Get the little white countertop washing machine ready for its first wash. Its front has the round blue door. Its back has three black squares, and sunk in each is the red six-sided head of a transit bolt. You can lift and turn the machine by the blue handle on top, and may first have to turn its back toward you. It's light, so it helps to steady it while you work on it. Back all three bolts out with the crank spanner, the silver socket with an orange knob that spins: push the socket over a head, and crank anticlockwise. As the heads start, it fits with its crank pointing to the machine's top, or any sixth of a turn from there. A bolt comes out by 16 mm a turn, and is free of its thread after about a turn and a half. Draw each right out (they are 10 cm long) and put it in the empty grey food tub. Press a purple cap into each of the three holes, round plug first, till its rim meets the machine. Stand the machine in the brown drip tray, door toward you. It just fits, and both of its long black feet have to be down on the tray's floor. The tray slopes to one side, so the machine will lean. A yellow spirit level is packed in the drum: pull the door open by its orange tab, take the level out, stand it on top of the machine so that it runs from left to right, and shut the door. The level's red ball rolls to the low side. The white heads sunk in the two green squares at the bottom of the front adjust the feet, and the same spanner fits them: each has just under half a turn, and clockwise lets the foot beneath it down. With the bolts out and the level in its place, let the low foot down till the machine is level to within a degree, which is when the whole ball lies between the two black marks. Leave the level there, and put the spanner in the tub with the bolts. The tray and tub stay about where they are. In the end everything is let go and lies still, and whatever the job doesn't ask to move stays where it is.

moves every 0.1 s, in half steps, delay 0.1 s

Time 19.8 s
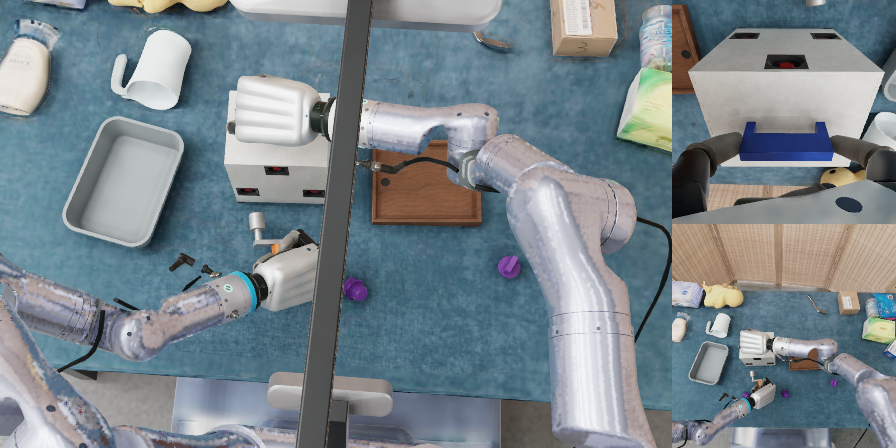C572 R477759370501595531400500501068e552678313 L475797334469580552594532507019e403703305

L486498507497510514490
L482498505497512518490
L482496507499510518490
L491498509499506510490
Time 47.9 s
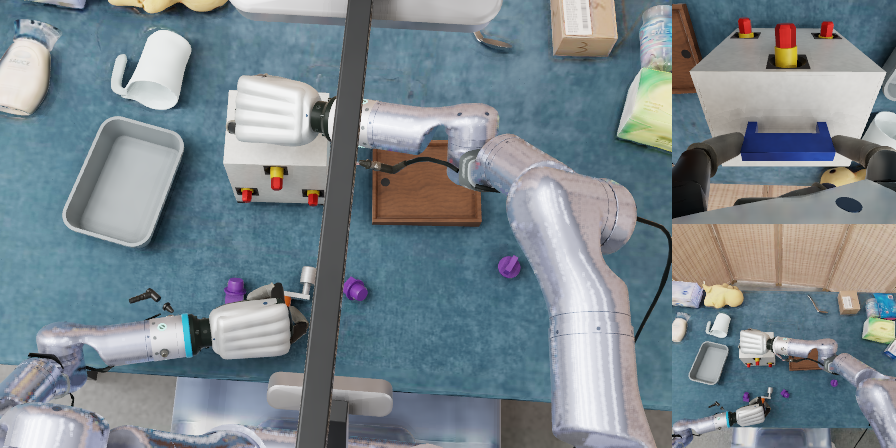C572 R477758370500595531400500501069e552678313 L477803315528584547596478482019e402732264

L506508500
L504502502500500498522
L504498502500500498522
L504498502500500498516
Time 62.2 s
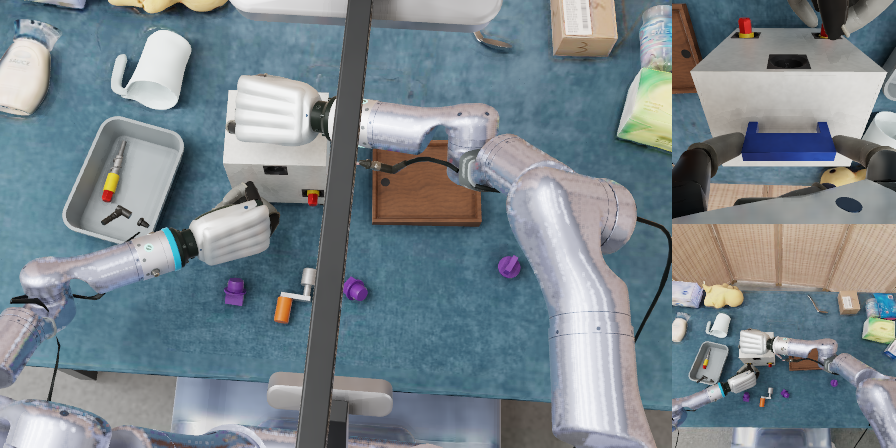C572 R477758370500595531400500501069e552678313 L464791354502570571600500498027e398727272

L503508510
L501508510
L501506510
L500502506500500498469
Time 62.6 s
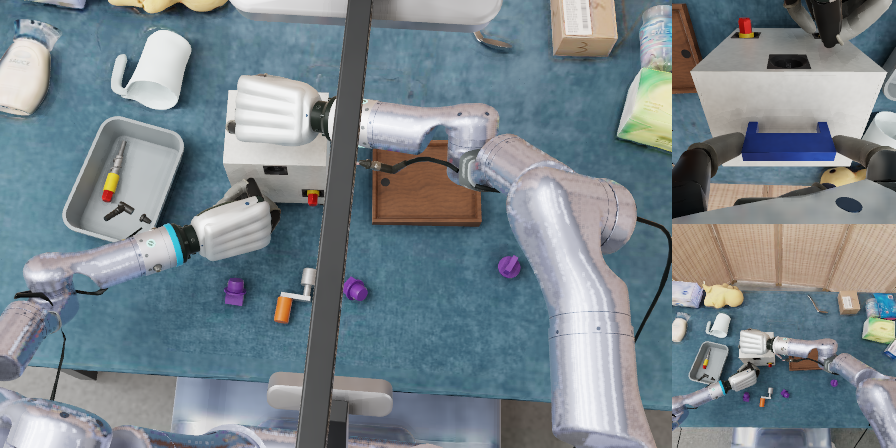C572 R477758370500595531400500501069e552678313 L464793356502571571600500497027e400728274

L502500502502500498469
L500500500500500500492
L500498500500500500492
L500498500500500500492
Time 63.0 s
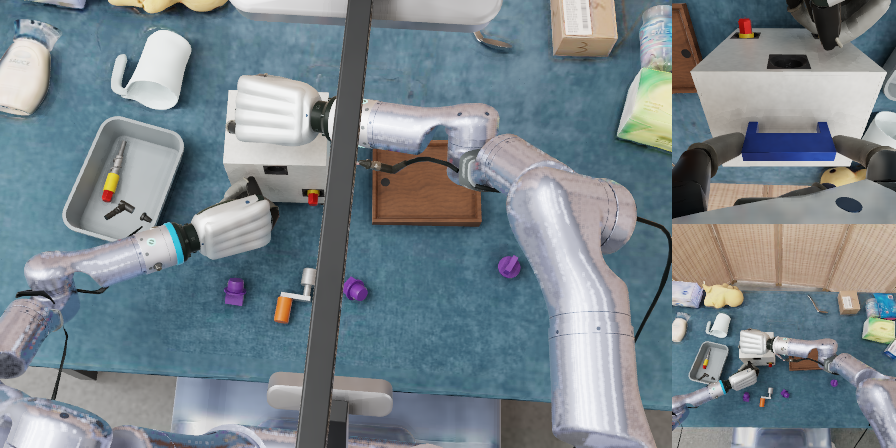C572 R477758370501595531400500501069e552678313 L464793356502570571600499497013e400728274

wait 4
L500500476
L499500454
L500502434
L499502428
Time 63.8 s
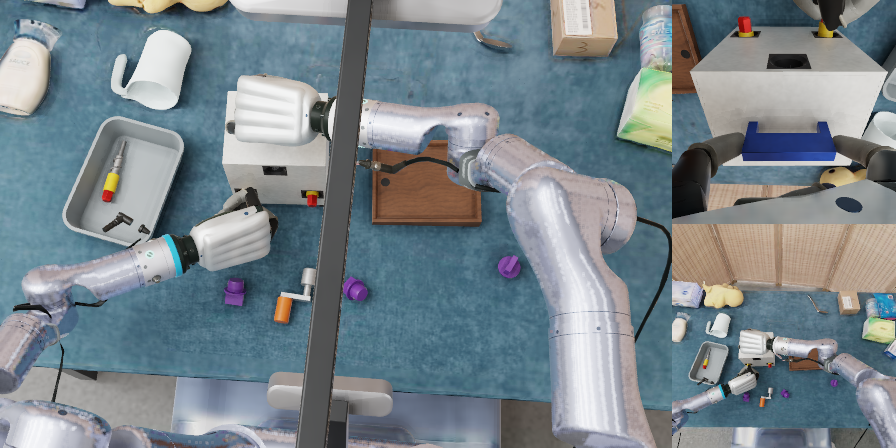C572 R477758370500595531400500501069e552678313 L464793348503570571600499498013e399728267

L496504436
L492504436
L487502433498500504492
L488502441
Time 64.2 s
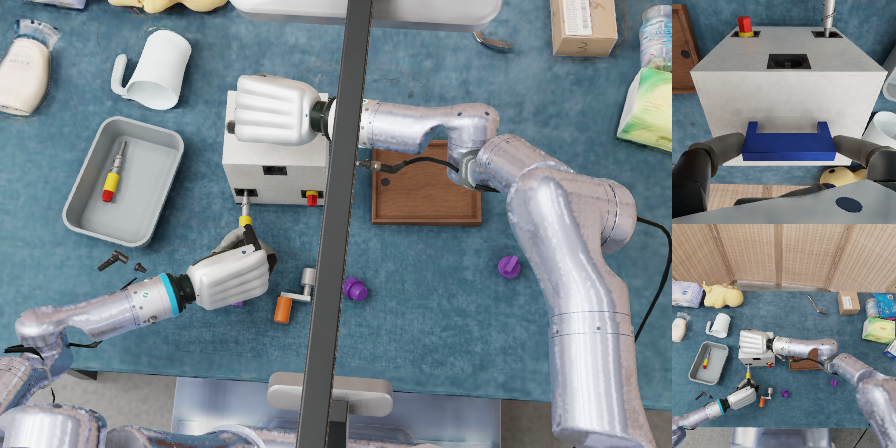C572 R477758370500595531400500501069e552678313 L464792334503570571600499497013e395725257

L462496472495506518492
L437488492492512533492
L429482517493514541492
L434482528493514541492
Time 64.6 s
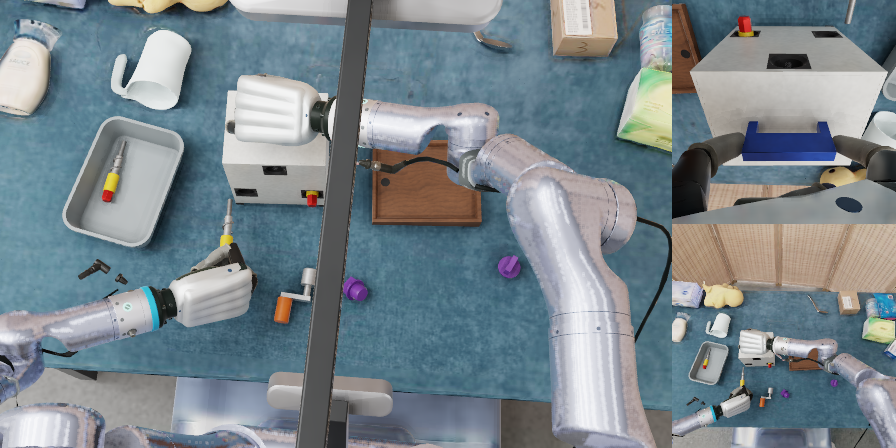C572 R477758370500595531400500501069e552678313 L454790331494575566598516490013e387715257

L460486525498510524492
L460488529497510522492
L452486535492510529492
L458484537498508524492
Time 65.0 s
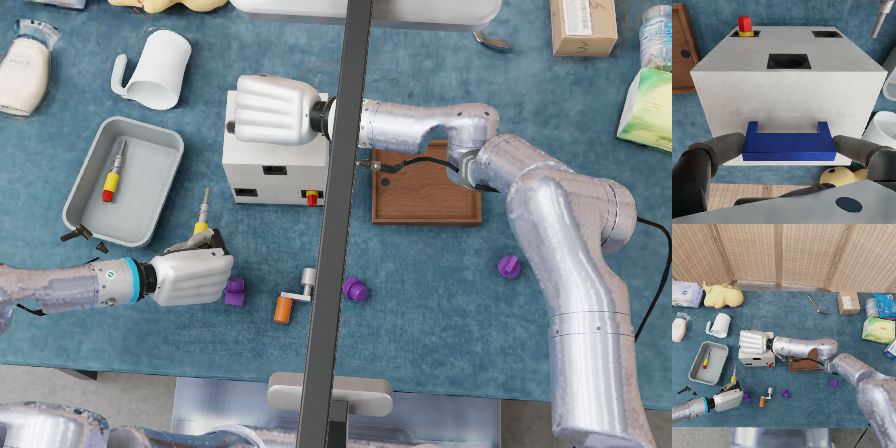C572 R477758370500595531400500501069e552678313 L445787337484576563592534482013e381702270

L460486535498512526492
L448490538494512532492
L456488537500510524492
L456490533496510524492
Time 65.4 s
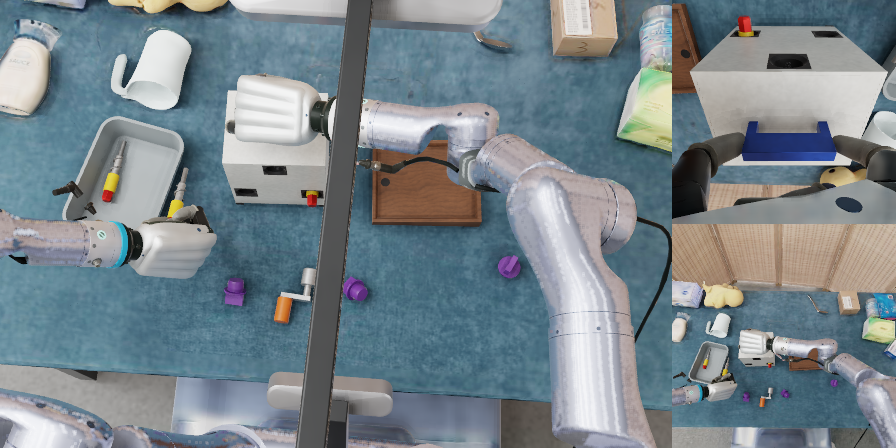C572 R477758370500595531400500501069e552678313 L437784344476574563584548475013e381690283

L446492536490512533492
L462490535498510524492
L462496527496510524492
L448500530490512533492
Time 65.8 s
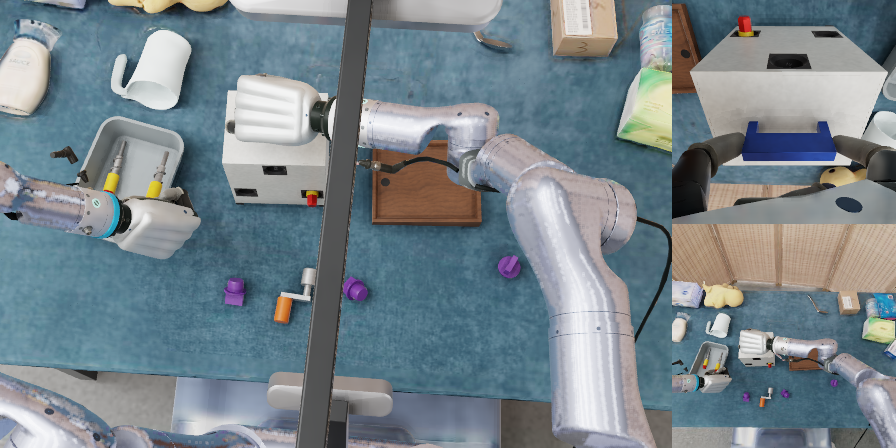C572 R477758370500595531400500501069e552678313 L429784348467573560572560466013e386682293

L439494548490514537492
L443498542488512537492
L450510535488510533492
L462518529490510527492
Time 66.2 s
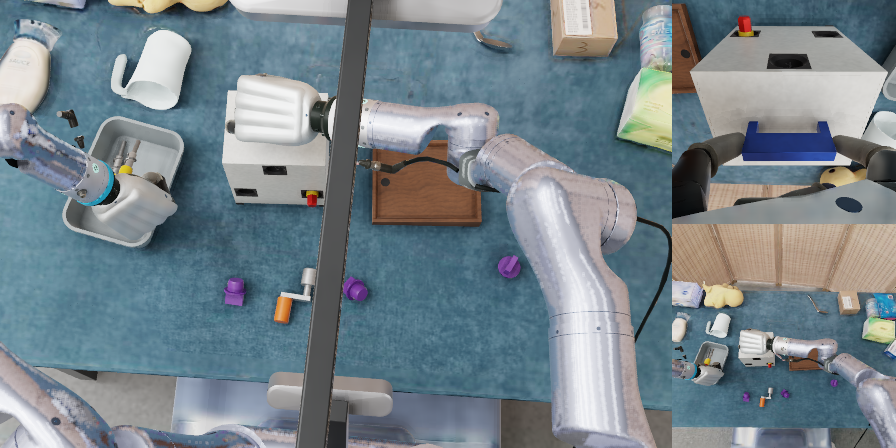C572 R477758370500595531400500501069e552678313 L417784357454567558552573456013e395679304

L475516518493506516492
L490522507498504506492
L496528500
L496528500
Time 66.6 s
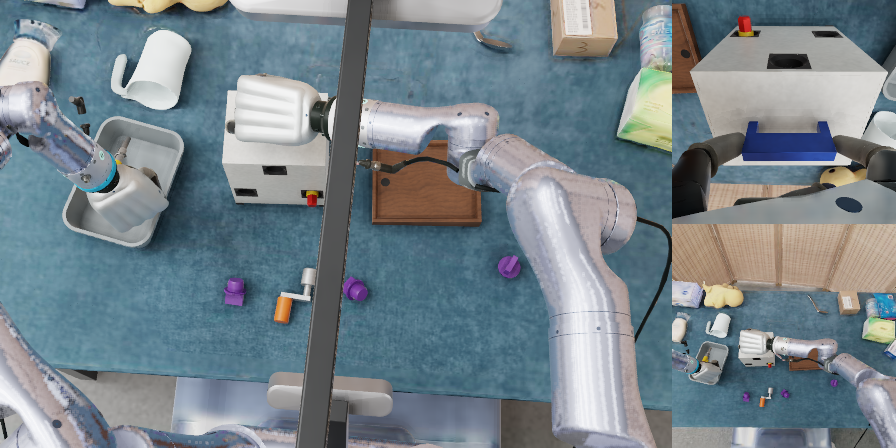C572 R477758370500595531400500501069e552678313 L414788359451566557545575452013e400682309

L496522502
L496518502
L496516500
L496514502
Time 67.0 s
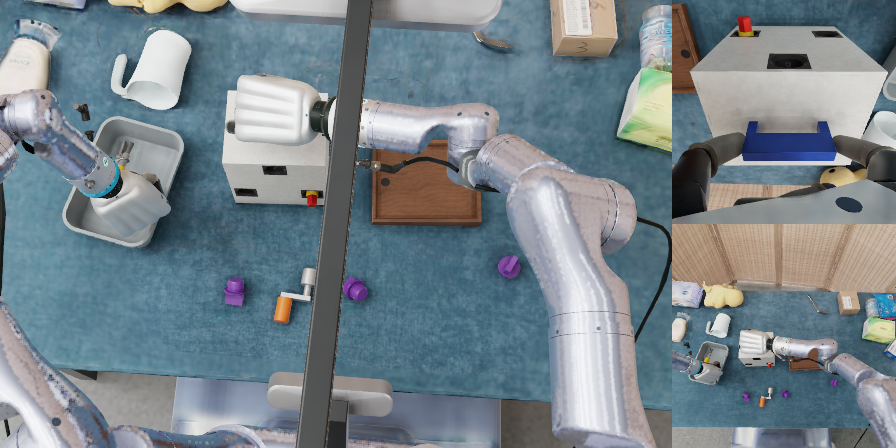C572 R477758370500595531400500501069e552678313 L414791359451566557545575452013e401685309

L496514502
L496514502
L498510500
L496506500500500502521
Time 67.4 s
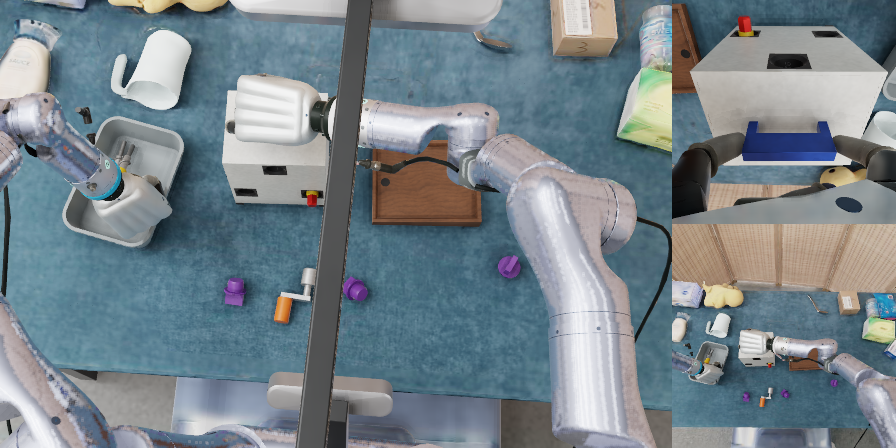C572 R477758370500595531400500501069e552678313 L414794359451566557545575452013e401687309

L496502502500500502521
L498502502500500502510
hold
hold
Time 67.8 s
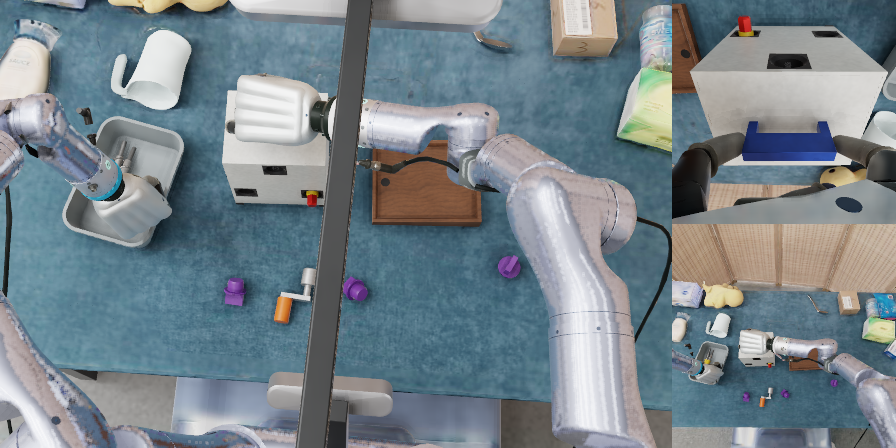C572 R477758370500595531400500501069e552678313 L414794359451565557544576452022e401687309

hold
hold
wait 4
L502472498
L504442494
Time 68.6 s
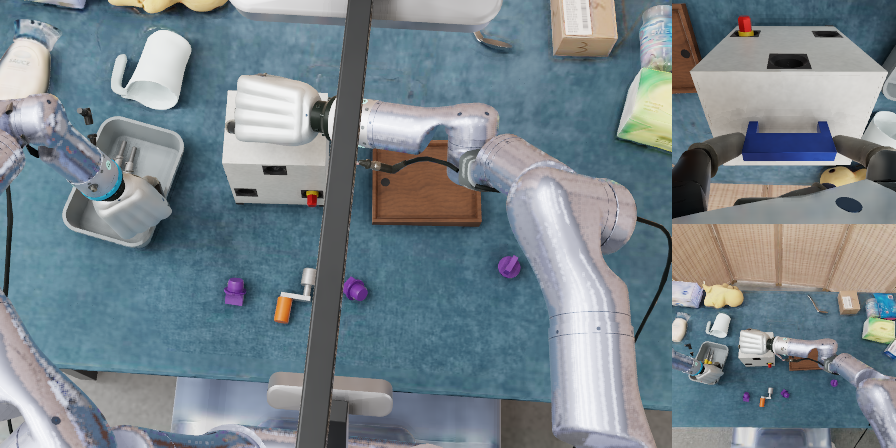C572 R477758370500595531400500501069e552678313 L414793359450565557544576452022e401685309

L518432493504498494500
L531438490505496488500
L549468487507492478500
L561494486508490473500
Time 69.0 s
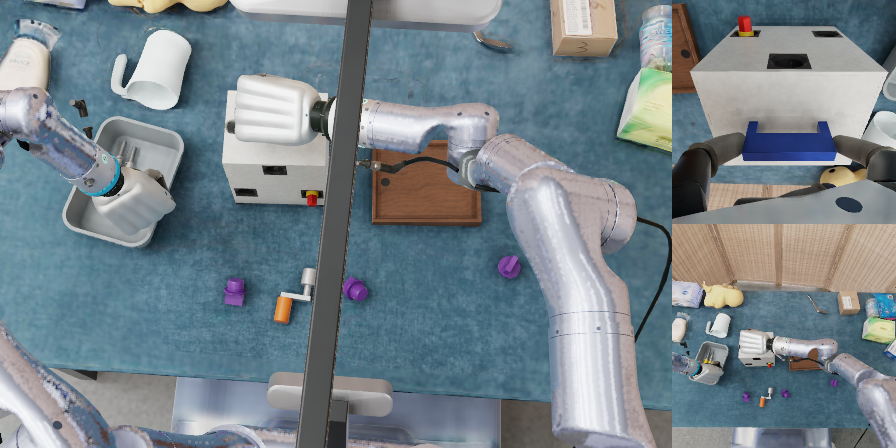C572 R477758370500595531400500501069e552678313 L420781357454568558552573456022e396678305

L549504487505492480500
L551502489507492478505
L563504488508490473505
L555504486505492478500
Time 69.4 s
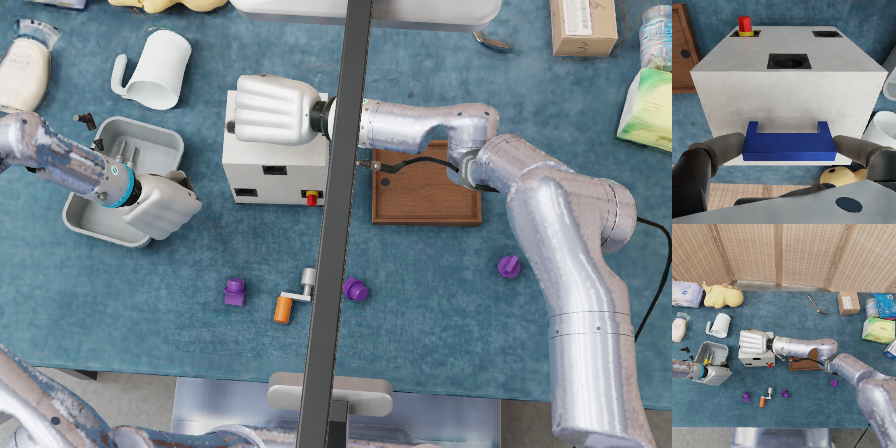C572 R477758370500595531400500501069e552678313 L432783354463572558567565463023e392680301

L555504490507492478500
L565504490508490473500
L555504486505492478500
L553504488507490478505
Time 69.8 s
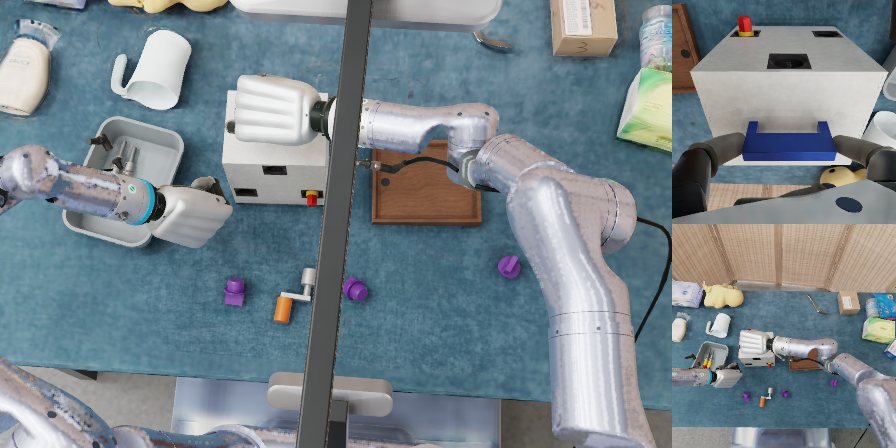C572 R477758370500595531400500501069e552678313 L444783352471575560578554470023e388687296

L563504490508488473505
L553504488505492478500
L551502491505492478500
L563504488506490474500
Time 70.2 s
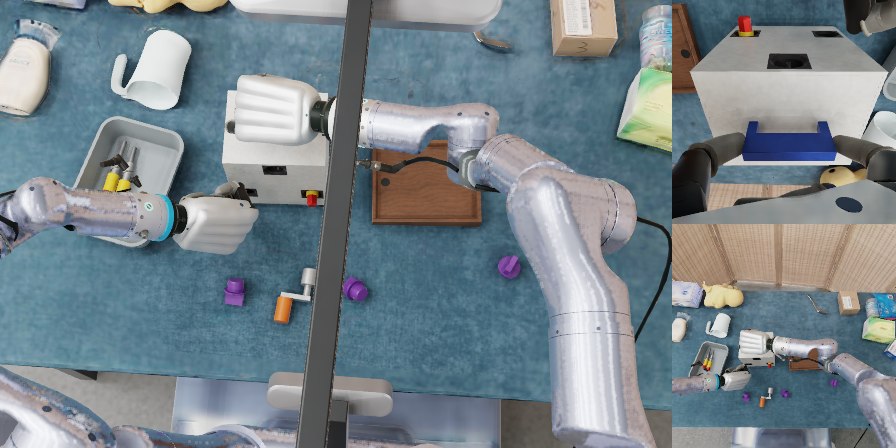C572 R477758370500595531400500501069e552678313 L455784351479576562588543477025e387695291

L555504486505492478500
L553502488505490478500
L563502490508488473500
L557502486505492478500
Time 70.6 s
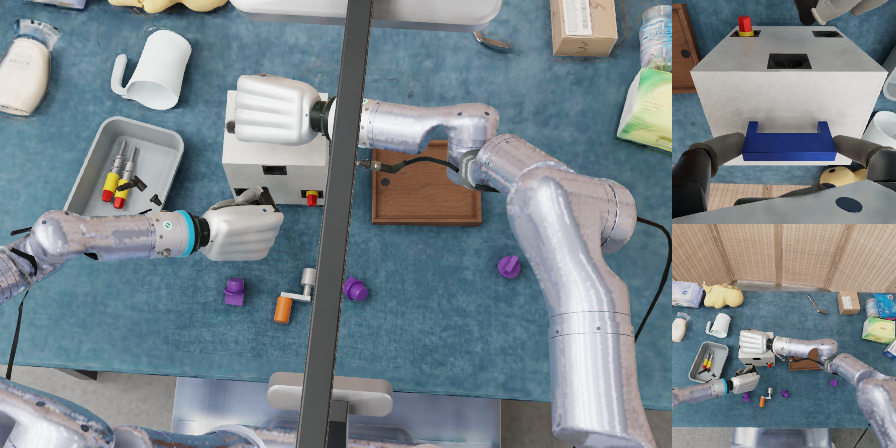C572 R477758370500595531400500501069e552678313 L467785348488575565595528485025e388707284

L556502492505492478505
L556502500506490476505
L554506494503490478500
L530502498501494488500
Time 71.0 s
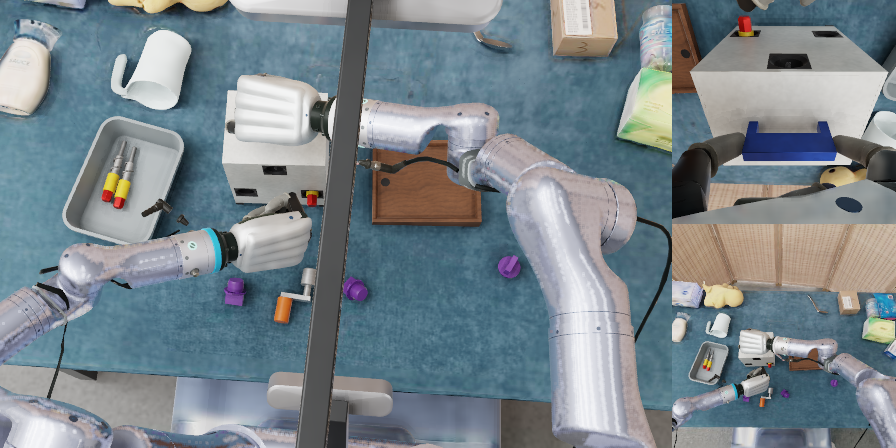C572 R477758370500595531400500501069e552678313 L478786347496574567599513491026e393720276

L524502504501496490500e525534478
L523506511503494490500
L526506506503496488500
L520504505501496490500
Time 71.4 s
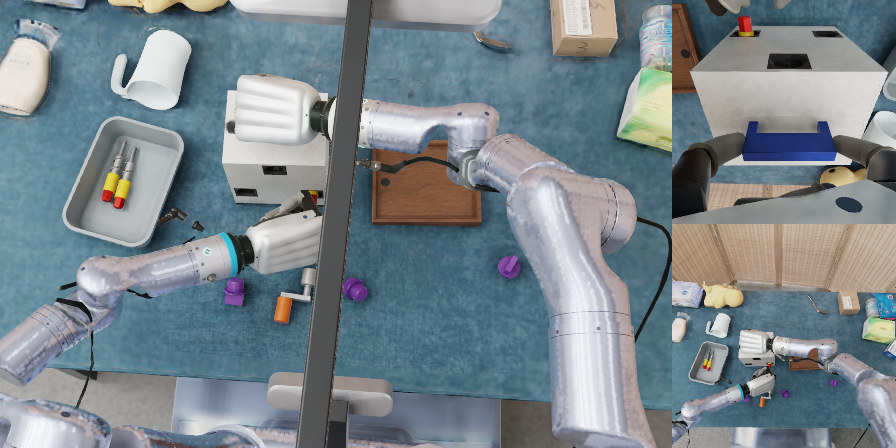C572 R477758370500595531400500501069e552678313 L483787348499573569600507494026e399727272

L516502503501496492500
L514500503502498494500
L512502503502498494500
L510502505502498494500
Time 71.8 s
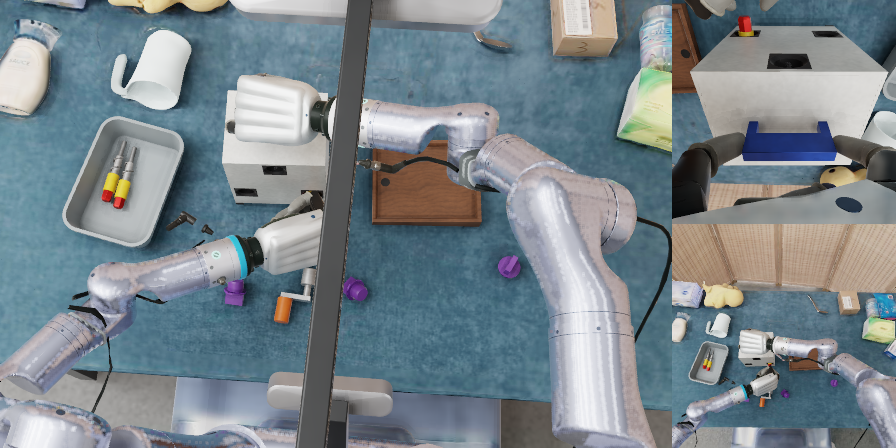C572 R477758370500595531400500501069e552678313 L486788349501571570600502496027e403731270

L512502503500498494500e510506501
L508500503e504502504
L506500502
hold
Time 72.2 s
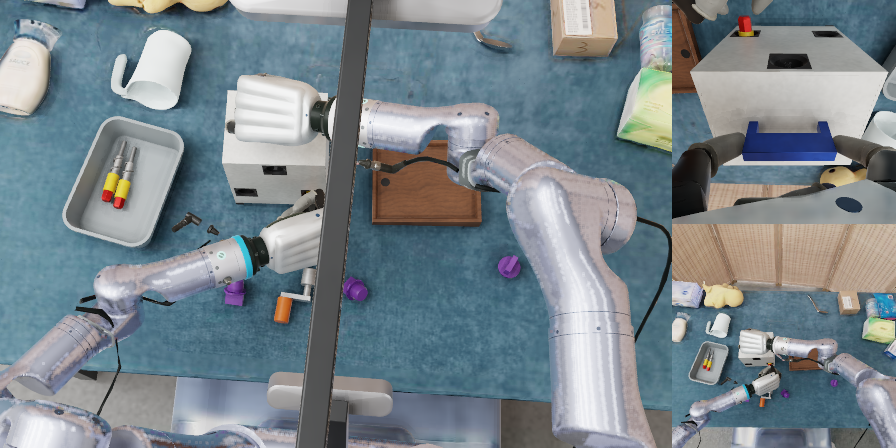C572 R477758370500595531400500501069e552678313 L488788349503572570600500497027e405732270

hold
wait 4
L500508506
L501514512
L503512512
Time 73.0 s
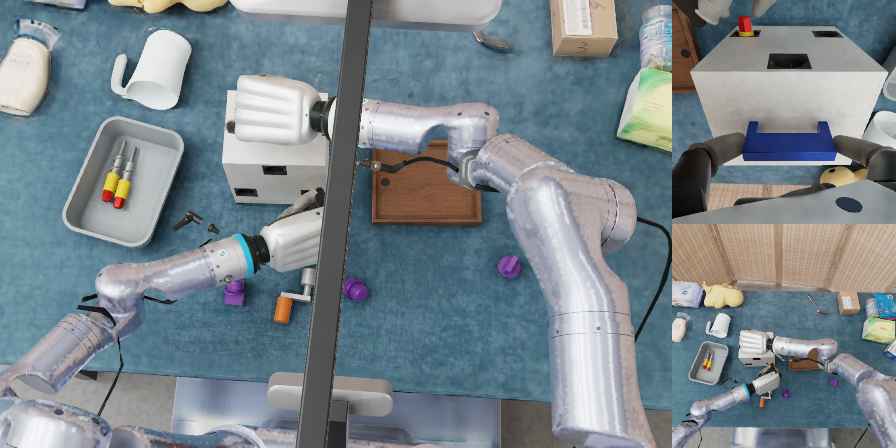C572 R477758370500595531400500501069e552678313 L488790351502572570600500497027e406733271

L503508510
L503508510
L503508510
L505508508
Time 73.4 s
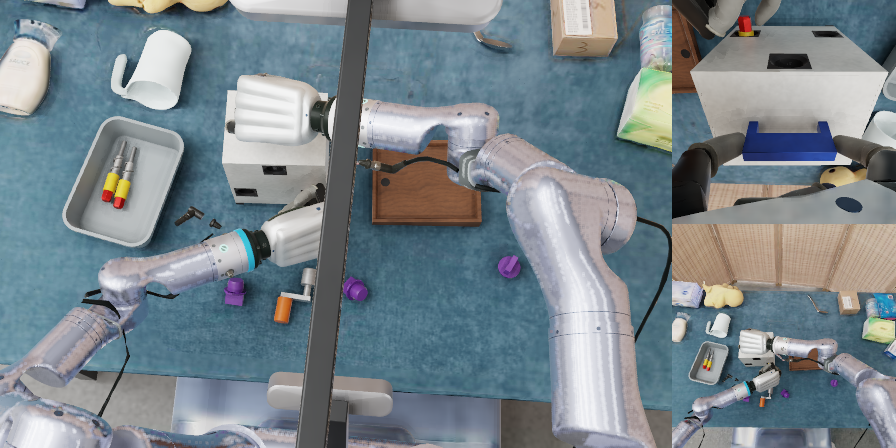C572 R477758370500595531400500501069e552678313 L488792353502572570600500497027e408733273

L505508508
L502504504500500498469e499496512
L502498500502500498469e495494508
L502500498500500498492
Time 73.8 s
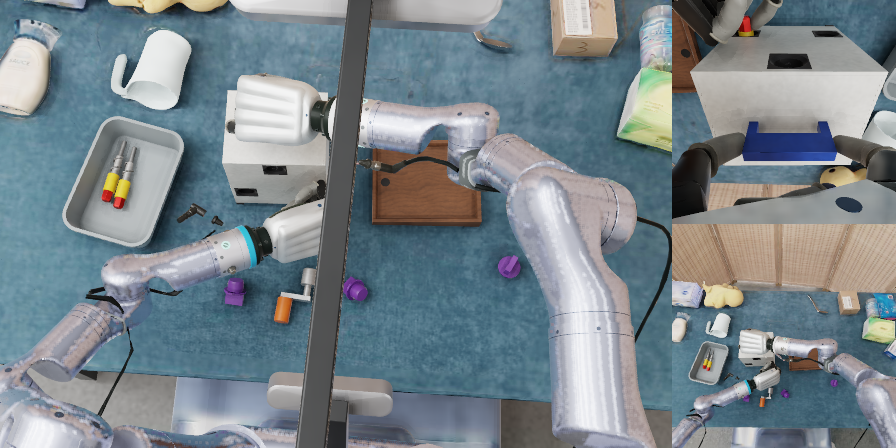C572 R477758370500595531400500501069e552678313 L489793354502571570600499498013e409734274

L500500498500500500492
L500498498500500500492
hold
hold
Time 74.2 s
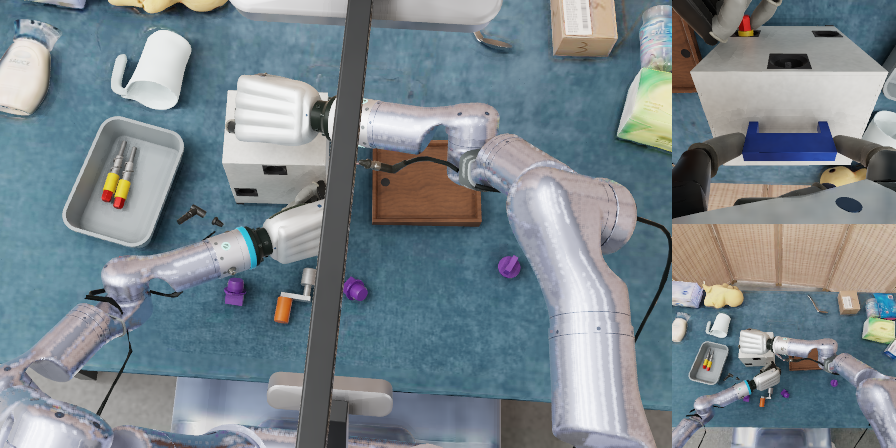C572 R477758370500595531400500501069e552678313 L489793354502571570600499498013e408733274

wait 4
L501500480
L499500460
L498500442
L497500432
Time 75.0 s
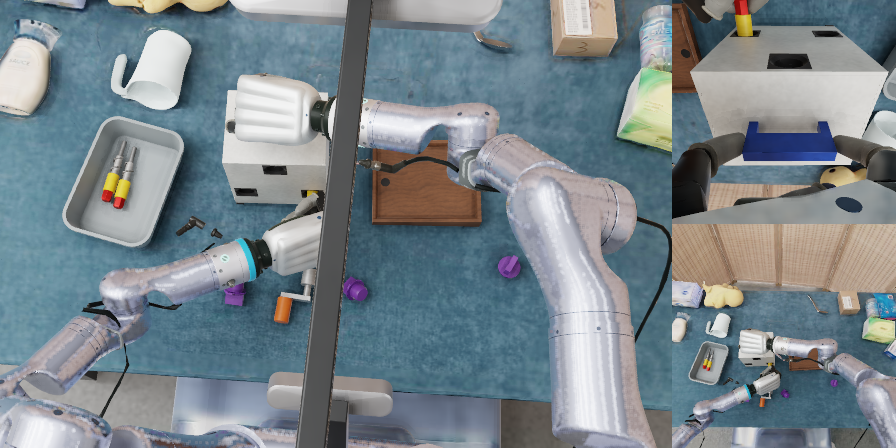C572 R477758370500595531400500501069e552678313 L489792347503571570600499497013e406733268

L496502446
L494502446
L494502436e483490451
L496502444e485490461
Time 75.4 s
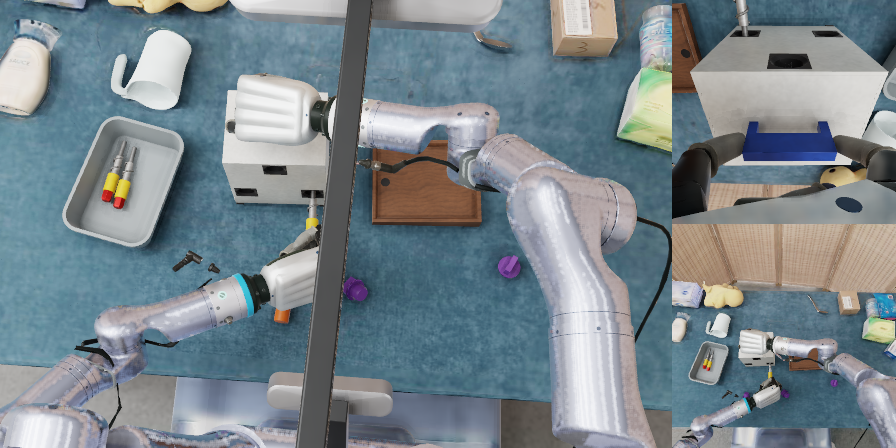C572 R477758370500595531400500501069e552678313 L489792334503570571600499497013e403733258

L466502470494490498492
L437496486496484496492
L429498489496482496492
L431496495496482494492
